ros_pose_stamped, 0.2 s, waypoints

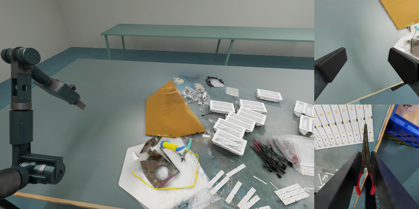R 224 -823 77, 0 0 -100, -99 -15 0, 15. L 639 375 272, 38 -20 -90, -47 -88 0, 72. Base. Camera 102 1 682, 79 1 -61, 1 -100 0
right_pose: {position: {x: 0.2244, y: -0.8227, z: 0.0772}, orientation: {x: 0.758, y: -0.652, z: 0.001, w: 0.001}}
right_gripper: {position: 0.0153}
left_pose: {position: {x: 0.6393, y: 0.3745, z: 0.2719}, orientation: {x: 0.946, y: -0.239, z: 0.213, w: 0.053}}
left_gripper: {position: 0.0718}
base: {forward: 0.0000, left: 0.0000, turn_left: 0.000}

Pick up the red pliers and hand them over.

right_pose: {position: {x: 0.2457, y: -0.8170, z: 0.0910}, orientation: {x: 0.751, y: -0.660, z: 0.010, w: 0.001}}
right_gripper: {position: 0.0000}
left_pose: {position: {x: 0.6393, y: 0.3744, z: 0.2719}, orientation: {x: 0.946, y: -0.239, z: 0.212, w: 0.053}}
left_gripper: {position: 0.0712}
